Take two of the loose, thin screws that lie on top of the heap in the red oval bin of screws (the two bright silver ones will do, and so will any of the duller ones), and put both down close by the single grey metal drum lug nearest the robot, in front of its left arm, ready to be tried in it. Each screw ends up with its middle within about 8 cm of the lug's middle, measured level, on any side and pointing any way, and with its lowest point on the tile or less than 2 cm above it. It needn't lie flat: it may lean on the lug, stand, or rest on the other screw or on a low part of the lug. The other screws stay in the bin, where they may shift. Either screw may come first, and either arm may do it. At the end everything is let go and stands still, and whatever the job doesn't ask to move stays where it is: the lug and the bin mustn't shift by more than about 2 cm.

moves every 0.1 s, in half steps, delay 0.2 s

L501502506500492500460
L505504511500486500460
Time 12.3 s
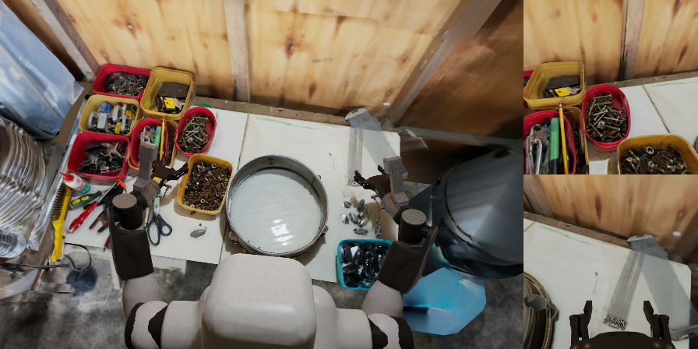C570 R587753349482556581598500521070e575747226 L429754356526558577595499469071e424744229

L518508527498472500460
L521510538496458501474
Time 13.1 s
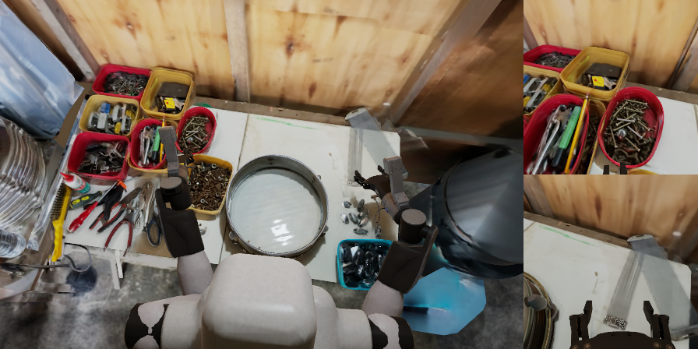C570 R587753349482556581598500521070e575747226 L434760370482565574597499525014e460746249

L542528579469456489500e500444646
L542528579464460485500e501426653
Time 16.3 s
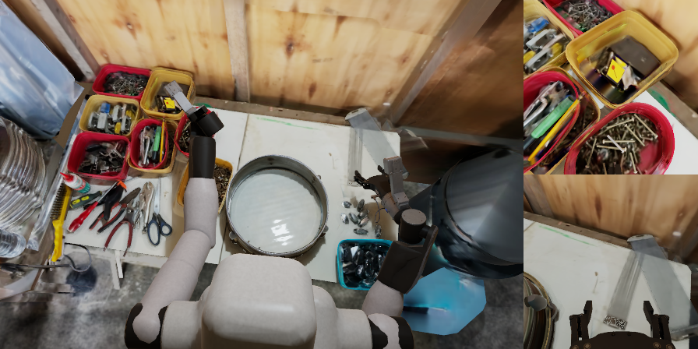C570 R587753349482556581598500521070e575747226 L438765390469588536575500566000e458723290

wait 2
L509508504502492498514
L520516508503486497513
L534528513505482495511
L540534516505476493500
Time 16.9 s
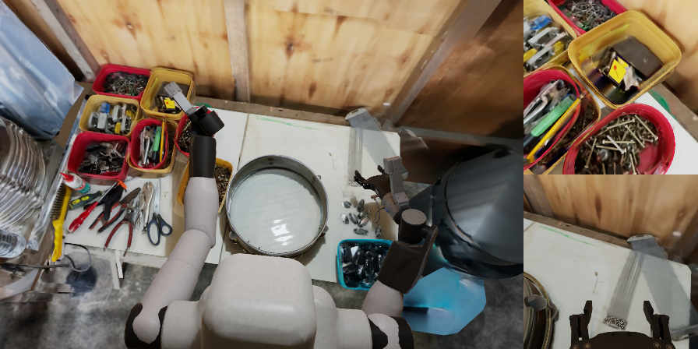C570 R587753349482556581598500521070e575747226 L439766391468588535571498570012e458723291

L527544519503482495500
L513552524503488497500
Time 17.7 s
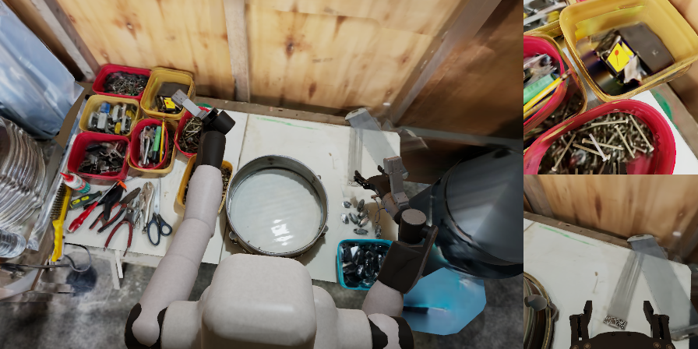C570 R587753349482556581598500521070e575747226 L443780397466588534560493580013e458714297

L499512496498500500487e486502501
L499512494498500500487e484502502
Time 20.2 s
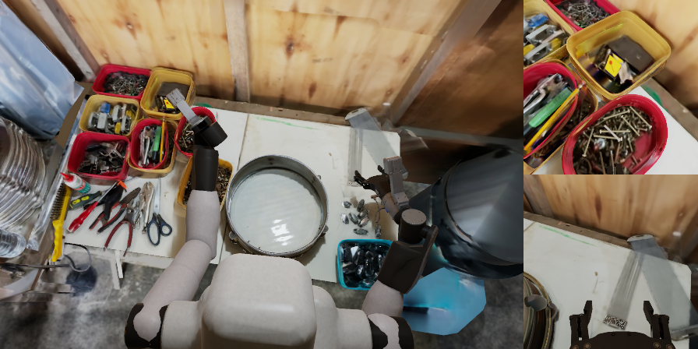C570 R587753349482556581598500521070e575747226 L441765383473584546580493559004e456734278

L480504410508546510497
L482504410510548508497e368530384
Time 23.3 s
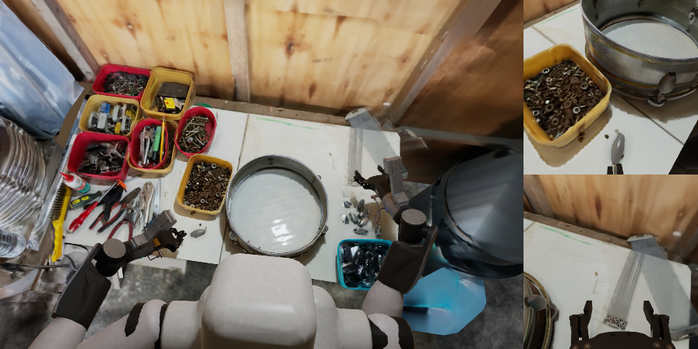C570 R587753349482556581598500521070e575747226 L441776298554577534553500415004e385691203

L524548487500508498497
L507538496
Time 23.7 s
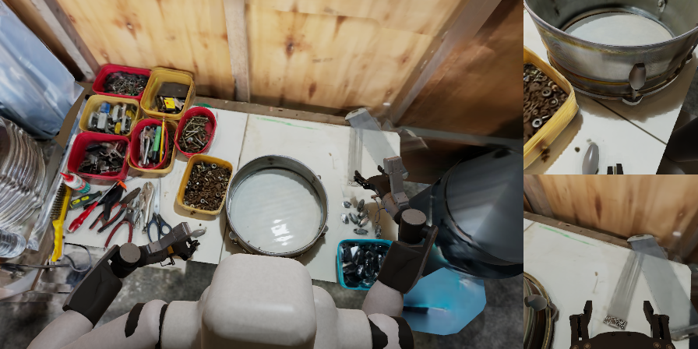C570 R587753349482556581598500521070e575747226 L447785294558576530546500411004e383694208

L498510502500500500514
L500504500500500500510
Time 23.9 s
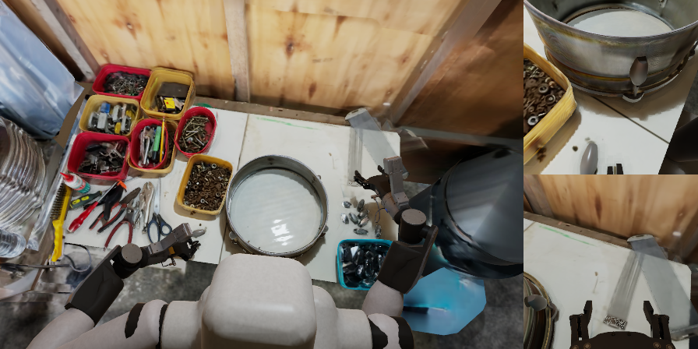C570 R587753349482556581598500521070e575747226 L447788294558576529546500411004e383695209

L500500500500500500507
hold
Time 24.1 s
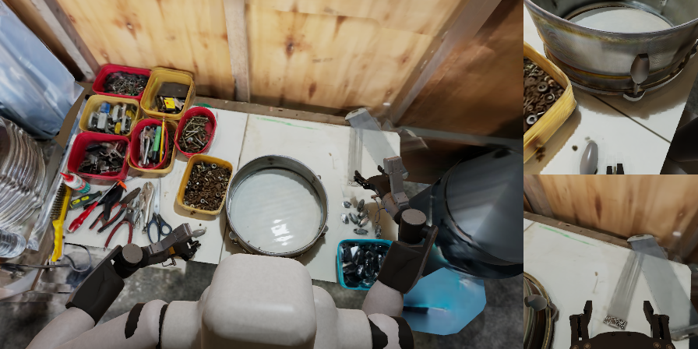C570 R587753349482556581598500521070e575747226 L447788294558576529546500411014e383695210

hold
hold
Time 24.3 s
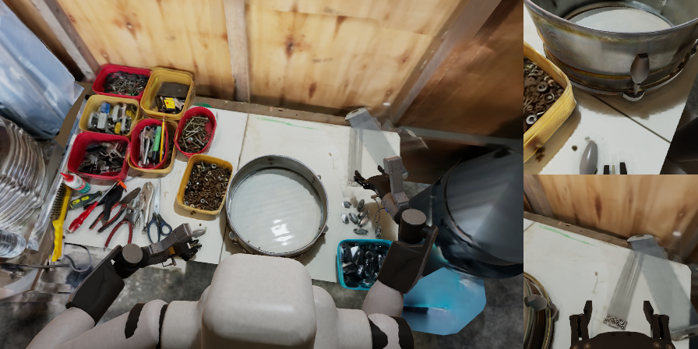C570 R587753349482556581598500521070e575747226 L447788294558576529546500411014e383695210

hold
L500488502
L500476502
L501438496
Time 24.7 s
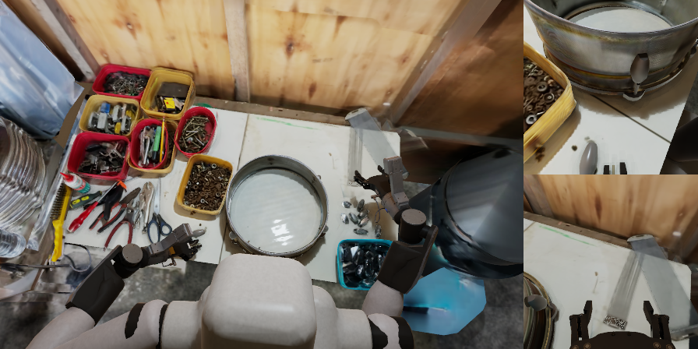C570 R587753349482556581598500521070e575747226 L447788294557576529546500411014e383695209

L499406488
L498392517500488502500
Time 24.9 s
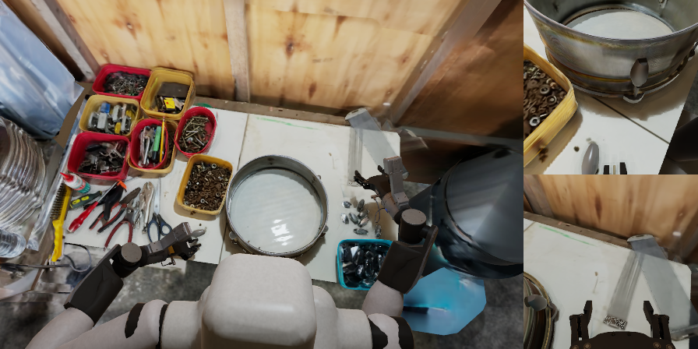C570 R587753349482556581598500521070e575747226 L447782293558577529546499411014e383693206

L496394546500476502500e528522461
L500432590504464501500e509554512
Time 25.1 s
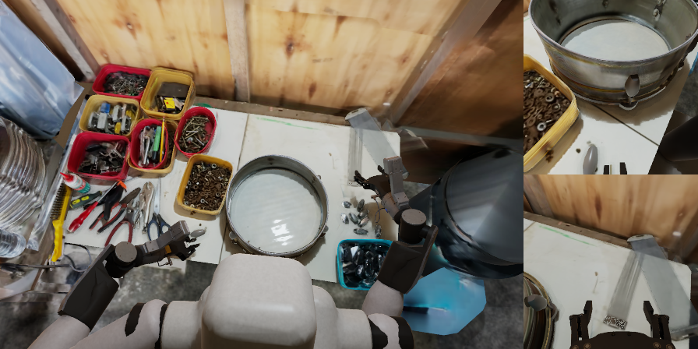C570 R587753349482556581598500521070e575747226 L447772294556577530549498413014e385692202

L498470630506454501500
L502492631500454502500
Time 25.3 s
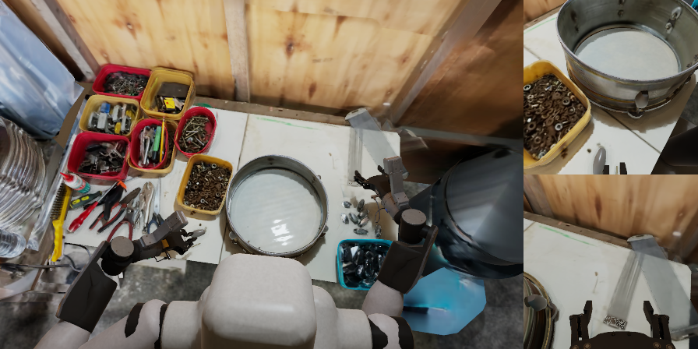C570 R587753349482556581598500521070e575747226 L446764302551577538561499421014e386696203

L501496631498452502500
L505494622498452502500
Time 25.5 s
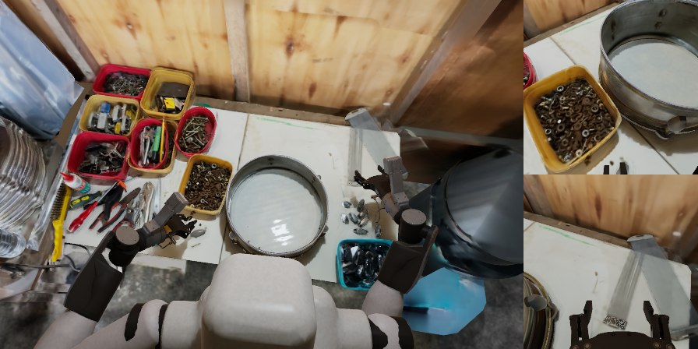C570 R587753349482556581598500521070e575747226 L445764315542578546574499433014e386704211

L507492615498452502500
L514488610498452498500
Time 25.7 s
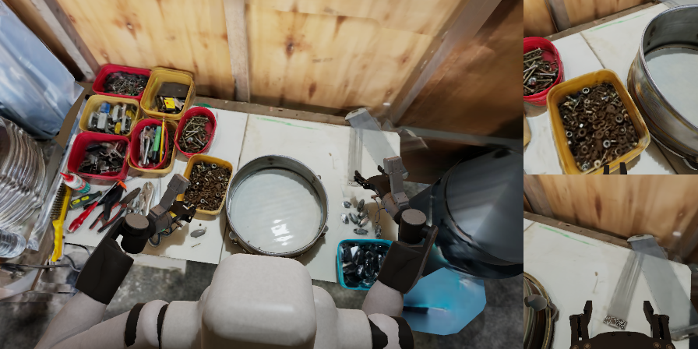C570 R587753349482556581598500521070e575747226 L443765327530580551586500448014e389715220

L518488607497452497500
L503494604492446502500e565550633
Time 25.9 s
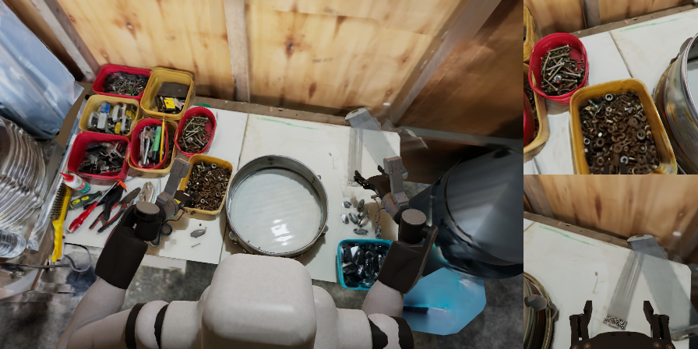C570 R587753349482556581598500521070e575747226 L444765337522581554593499464014e396726230

L504498608488442503500e595554641
L506498611484438502500e609544650
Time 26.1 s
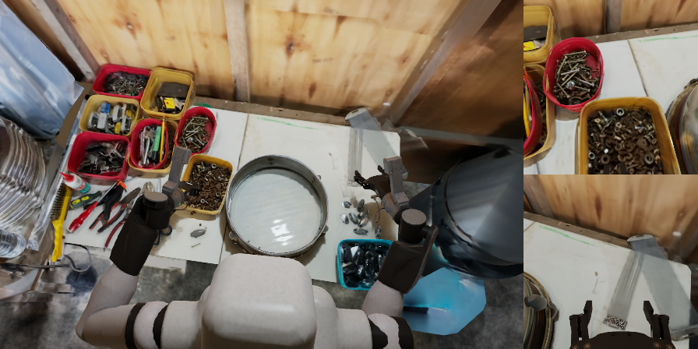C570 R587753349482556581598500521070e575747226 L443765345513582556597499478014e401731239

L511498612484436500500e514446683
L514494610483436498500e455358703
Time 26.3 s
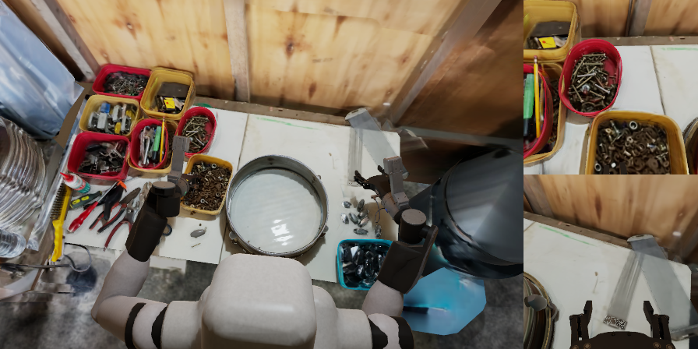C570 R587753349482556581598500521070e575747226 L442765353502584554600500496014e406733251

L482492602483438508500e456320688
L465490600488438509500e503338659
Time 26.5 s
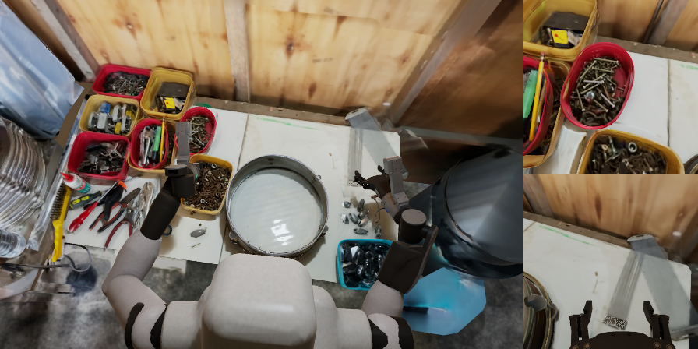C570 R587753349482556581598500521070e575747226 L448766362497588548599494516014e406726267

L463486600489438507500e546372631
L475478590493452504500
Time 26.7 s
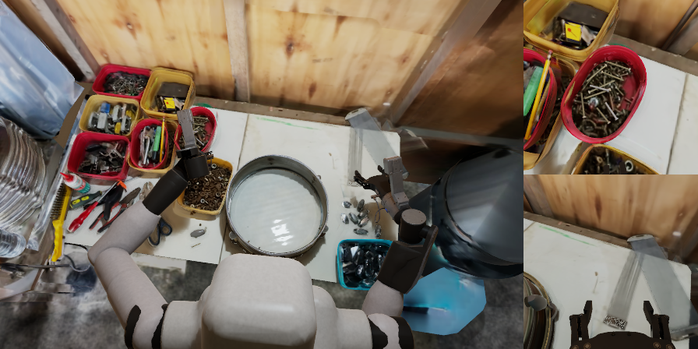C570 R587753349482556581598500521070e575747226 L446768370487591540593497537014e406711282

L494486573494460499500
L498494548496472499500
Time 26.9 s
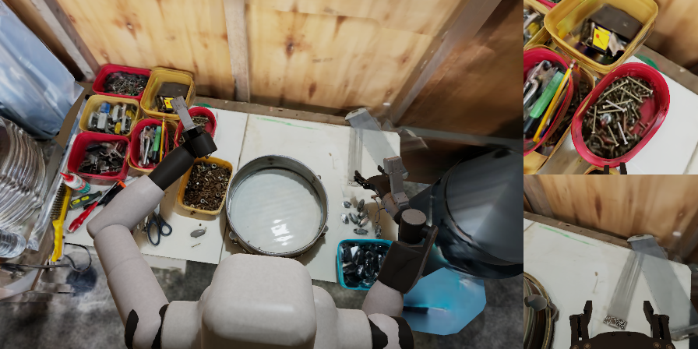C570 R587753349482556581598500521070e575747226 L443766379479592534584499554014e411702293

L500496529498484498500
L501498512500492500500
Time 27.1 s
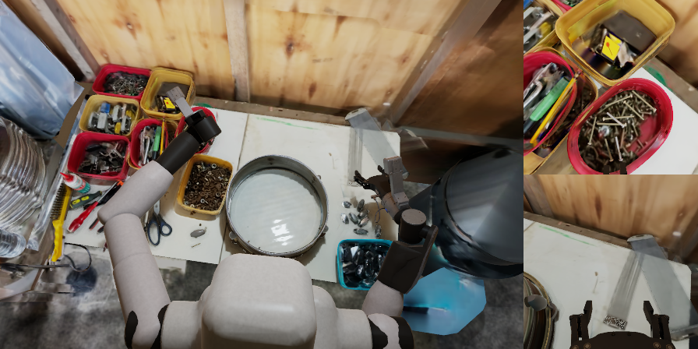C570 R587753349482556581598500521070e575747226 L443766385476593530578500563014e417699298

L503498503
hold
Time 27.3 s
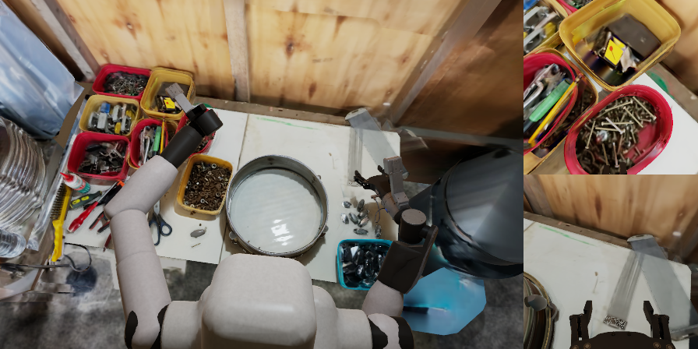C570 R587753349482556581598500521070e575747226 L442766386476593528575500566014e420698299

hold
hold
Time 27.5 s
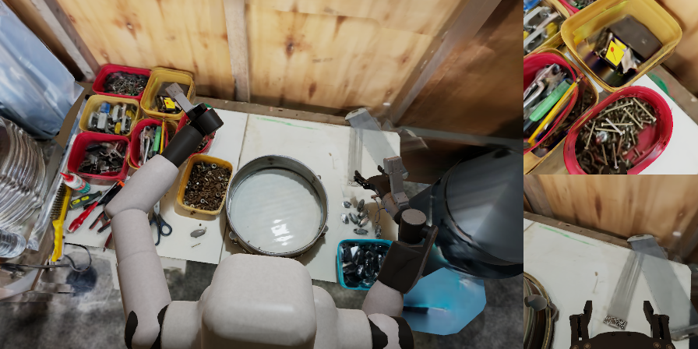C570 R587753349482556581598500521070e575747226 L442765386475593529575500566014e420698299

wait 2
L501518504495502497500
L499538506492502493500
L490552508495498495500
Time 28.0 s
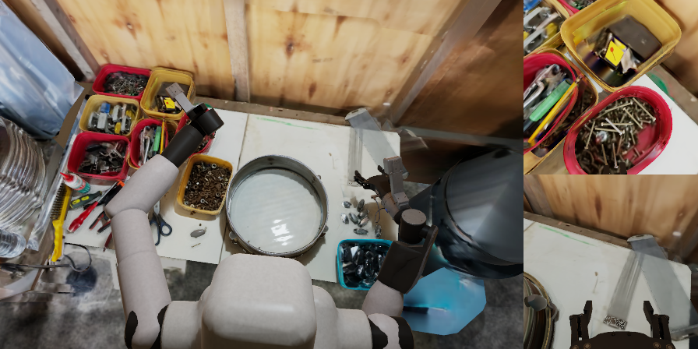C570 R587753349482556581598500521070e575747226 L443766386476593528576500565014e421698300

L486560509495498497500
L487550507
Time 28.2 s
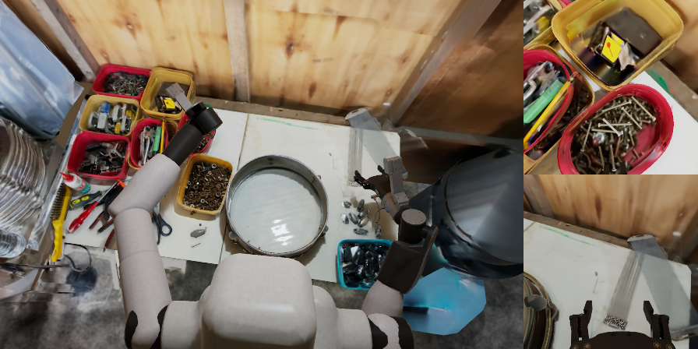C570 R587753349482556581598500521070e575747226 L442771388479594526576499565014e423699300

L489536505e522524497
L493528504e518522496
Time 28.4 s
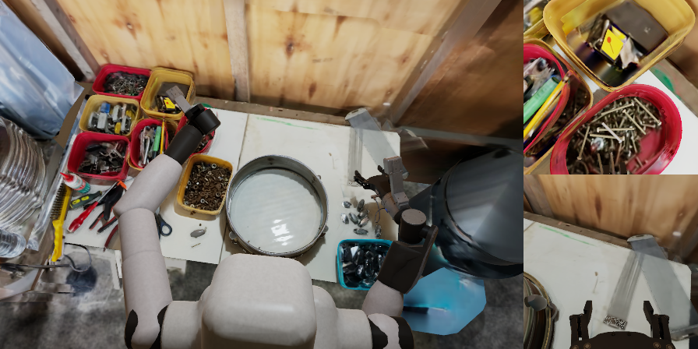C570 R587753349482556581598500521070e575747226 L441776389479595525576500565014e425701300

L500530500
L498518502
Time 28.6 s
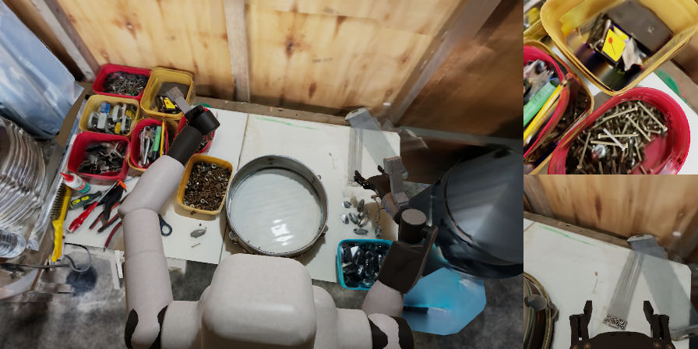C570 R587753349482556581598500521070e575747226 L440779389478594525576500565014e427703300

L498512500
L498510498500500500487
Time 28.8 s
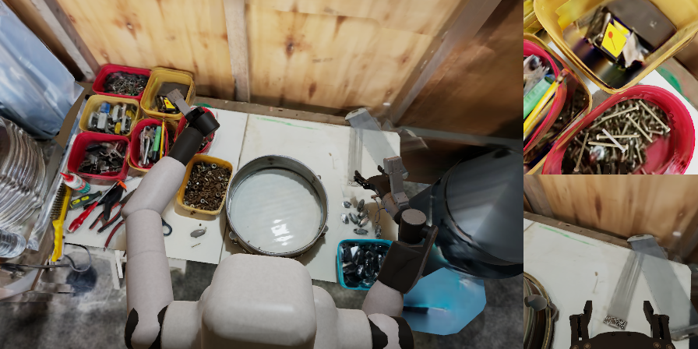C570 R587753349482556581598500521070e575747226 L440780390479594525576500565014e428703300

L497508497500500500487
L497498497498500500495
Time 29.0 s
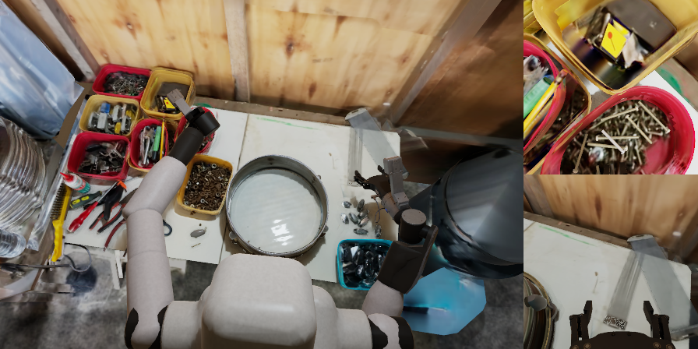C570 R587753349482556581598500521070e575747226 L440781390479594525576499565006e428703300

L497488497
L498462500
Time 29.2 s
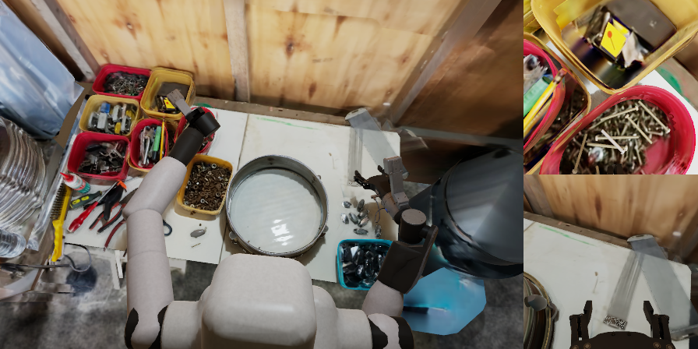C570 R587753349482556581598500521070e575747226 L440781389479595525576500565004e428703300

L498438502
L497424497507500503497
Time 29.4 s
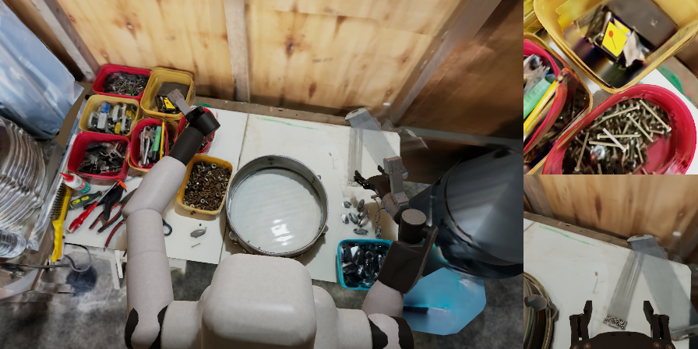C570 R587753349482556581598500521070e575747226 L440778389478595524576501565004e427702300

L497424488512500506497e450484489
L500456492509500504497e469488490
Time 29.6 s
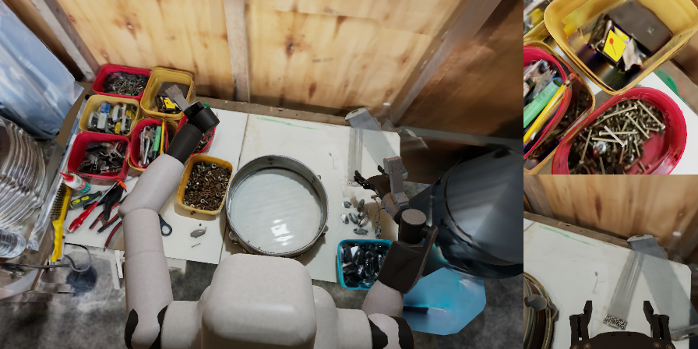C570 R587753349482556581598500521070e575747226 L440771388477594525575501566004e424701300

L498486500
L496500499
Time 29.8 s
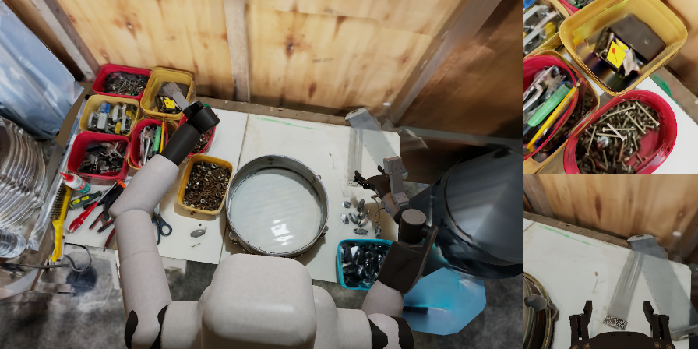C570 R587753349482556581598500521070e575747226 L440765387476593529575499566004e421700299

hold
hold
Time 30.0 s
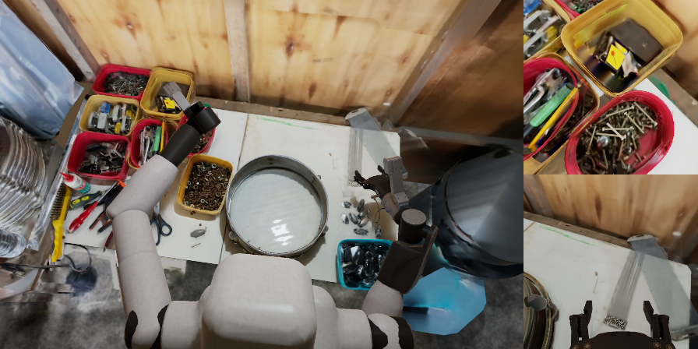C570 R587753349482556581598500521070e575747226 L440765387476593529576500565004e420699299

hold
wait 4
L502500489500508500497
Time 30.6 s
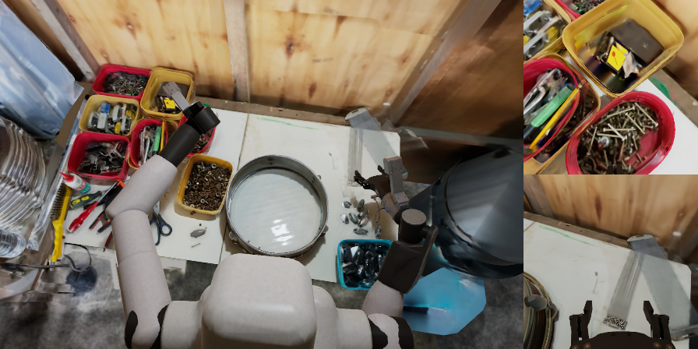C570 R587753349482556581598500521070e575747226 L440765387475593529575500566004e419699299

L505500478500514500497
L510504453498530500497
L515504431498542500497
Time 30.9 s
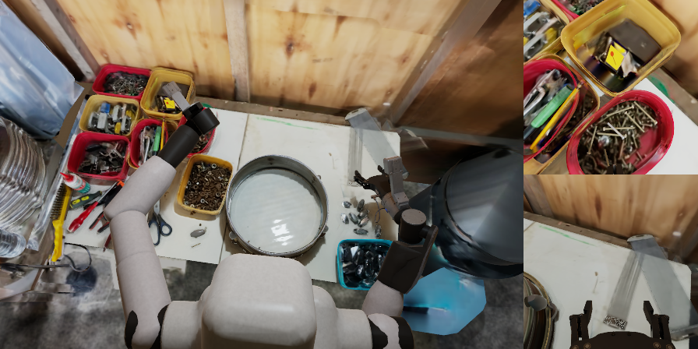C570 R587753349482556581598500521070e575747226 L440765386477592530578499562004e416700297

L515506419500548500497
L516506415500550500497
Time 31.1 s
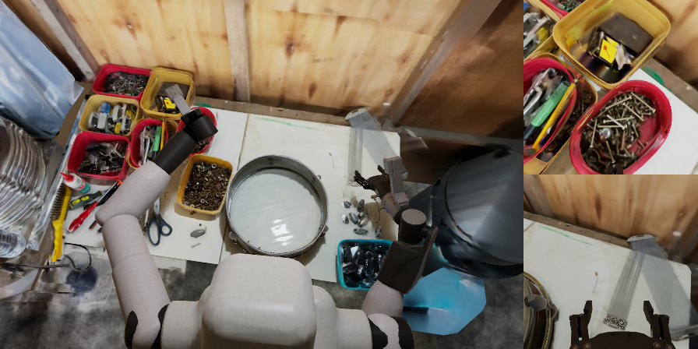C570 R587753349482556581598500521070e575747226 L442765379481593533587500550004e410700293

L515504413498550500497
L515504413498550500497
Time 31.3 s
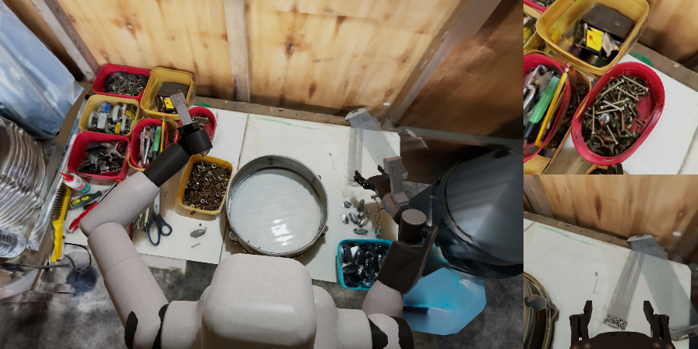C570 R587753349482556581598500521070e575747226 L444765371488592536594499533004e402700287

L516504415500550500497
L515504413500550500497
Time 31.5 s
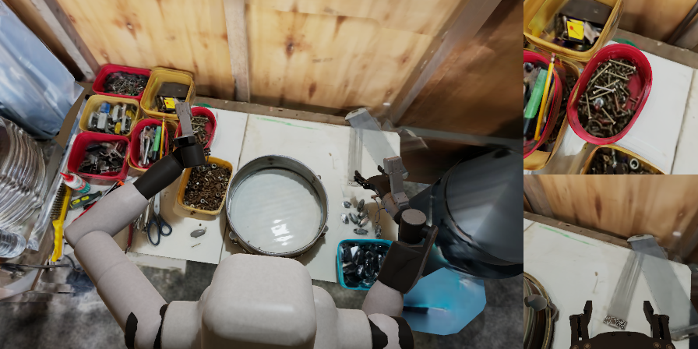C570 R587753349482556581598500521070e575747226 L446765362495593537599499515004e395698281

L515504413498550502497
L513504413498550502497
